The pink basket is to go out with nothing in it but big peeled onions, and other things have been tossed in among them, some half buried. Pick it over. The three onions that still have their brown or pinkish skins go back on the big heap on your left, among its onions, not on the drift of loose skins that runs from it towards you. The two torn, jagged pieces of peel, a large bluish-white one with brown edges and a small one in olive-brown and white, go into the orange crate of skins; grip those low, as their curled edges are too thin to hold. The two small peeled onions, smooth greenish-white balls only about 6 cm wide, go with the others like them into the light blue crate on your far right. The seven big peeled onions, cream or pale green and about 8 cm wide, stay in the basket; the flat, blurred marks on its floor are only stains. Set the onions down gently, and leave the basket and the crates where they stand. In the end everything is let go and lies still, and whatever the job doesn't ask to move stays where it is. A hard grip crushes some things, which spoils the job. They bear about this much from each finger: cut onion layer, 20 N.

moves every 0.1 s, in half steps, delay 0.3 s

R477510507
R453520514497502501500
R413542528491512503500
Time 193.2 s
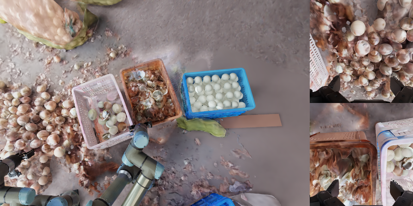C572 R477803312490588547403502477088 L298804266489588545403501475088

R395556537483522507500
R376572543474532508500
R376574543470538509500
R373574546466544506500
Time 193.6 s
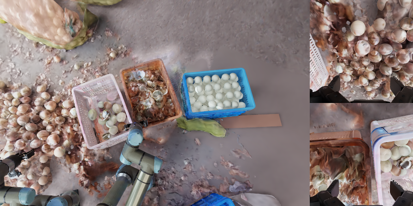C572 R467807315491589545402500481088 L298804266489588545403501475088

R375574547466548506500
R377580548465552503500
R381582547466556501500
R385588548467556498500
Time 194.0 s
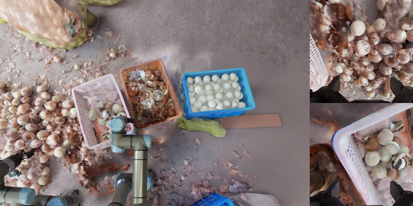C572 R444821323495596529400493506088 L298804266489588545403501475088

R389590550470554496500
R393598551475550494500
R394600551477548492500
R399604551480542491500
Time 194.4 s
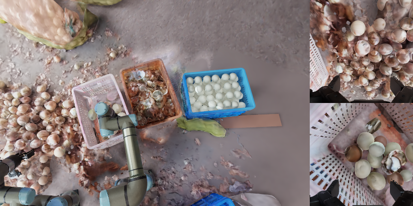C572 R420838332502600506410499544088 L298804266489588545403501475088

R403604550482538492500
R424598540489522496500
R441590531494512498500
R472566514
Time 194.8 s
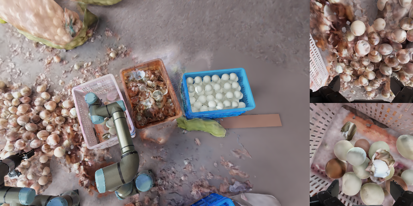C572 R404854340506600493424509564088 L298804266489588545403501475088

R488550504
R501522498
R501512498
hold
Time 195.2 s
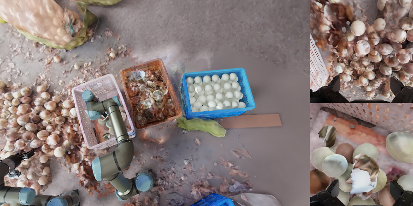C572 R395868345507599489430513570088 L298804266489588545403501475088

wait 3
R500520500503512499500
R497538501506526500500
R498548499506524500500
R499544497504514499500
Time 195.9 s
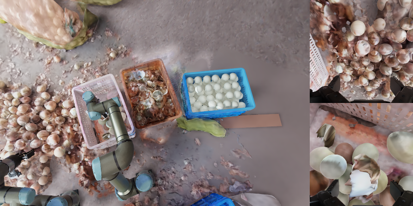C572 R395871345507599489430513570088 L298804266489588545403501475088

R501542496
R503542497
R503536497
R503530497
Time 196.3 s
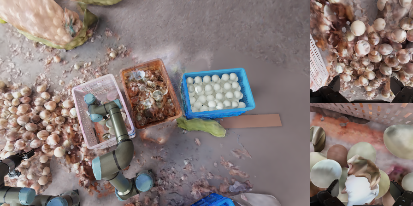C572 R395878345506599491439511578088 L298804266489588545403501475088

R503518499
R502510501
hold
hold
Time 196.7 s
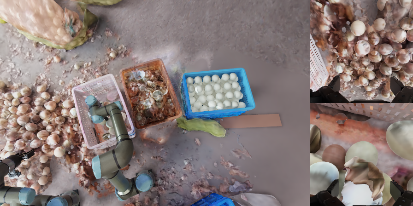C572 R395884344506599491439511579088 L298804266489588545403501475088

hold
hold
R500500500500500500489
R500500500500500500489
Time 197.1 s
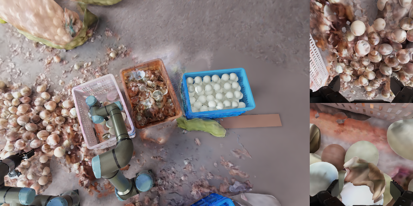C572 R395885344506599491439511579088 L298804266489588545403501475088

R500500500500500500489
hold
hold
hold
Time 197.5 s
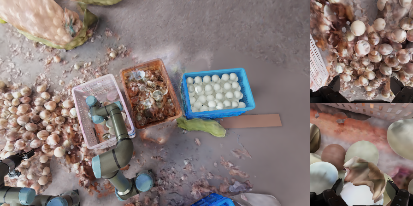C572 R395885344506599491439511579077 L298804266489588545403501475088

R500500500500500500505
R500500500500500500505
R500500500500500500496
R500500500500500500494
R500500500500500500494
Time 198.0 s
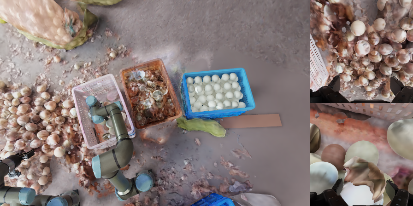C572 R395885344506599491439511579079 L298804266489588545403501475088

hold
hold
hold
R500500500500500500505
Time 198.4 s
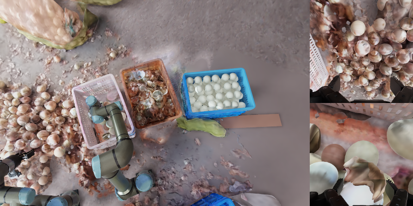C572 R395885344506599491439511579075 L298804266489588545403501475088

R500500500500500500505
R500500500500500500496
R500500500500500500494
R500500500500500500494
hold
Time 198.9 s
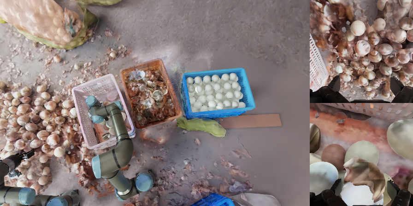C572 R395885344506599491439511579080 L298804266489588545403501475088

hold
hold
R500500500500500500505
R500500500500500500505
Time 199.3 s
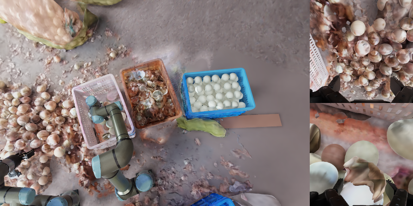C572 R395885344506599491439511579074 L298804266489588545403501475088

R500500500500500500496
R500500500500500500494
R500500500500500500494
hold
hold
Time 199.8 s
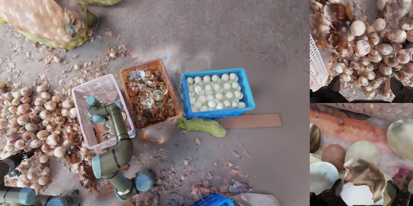C572 R395885344506599491439511579075 L298804266489588545403501475088

hold
R500500500500500500505
R500500500500500500505
hold
R500500500500500500494
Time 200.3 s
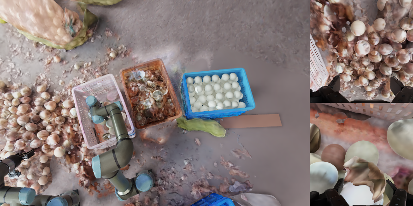C572 R395885344506599491439511579073 L298804266489588545403501475088

R500500500500500500494
R500500500500500500494
hold
hold
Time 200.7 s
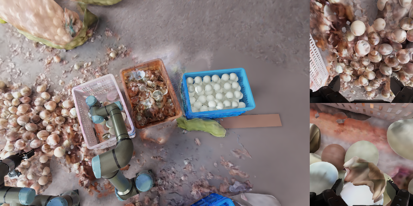C572 R395885344506599491439511579075 L298804266489588545403501475088

hold
R500500500500500500505
R500500500500500500505
hold
R500500500500500500494
R500500500500500500494
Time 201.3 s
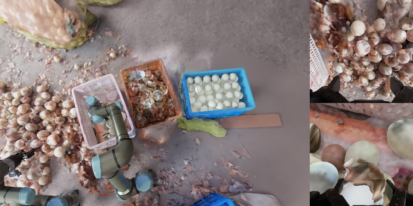C572 R395885344506599491439511579076 L298804266489588545403501475088

R500500500500500500494
hold
hold
hold
